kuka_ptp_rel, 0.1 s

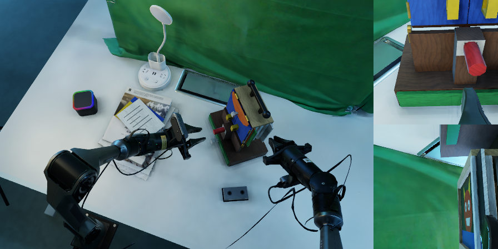R joints 4 91 -63 63 33 103, 422 -156 205, 62 53 -57, -62 78 6, 12. L joints -18 101 -46 57 -40 -29, 394 71 133, 59 -72 -36, -78 -62 -4, 30. Camera 31 -19 1020, 39 15 -91, 35 -94 0

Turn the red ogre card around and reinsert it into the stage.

R: PTP_REL {A1 0.06, A2 0.41, A3 -0.19, A4 0.53, A5 -0.04, A6 -0.27}
R: GRIP(11.1)
L: GRIP(30.2)
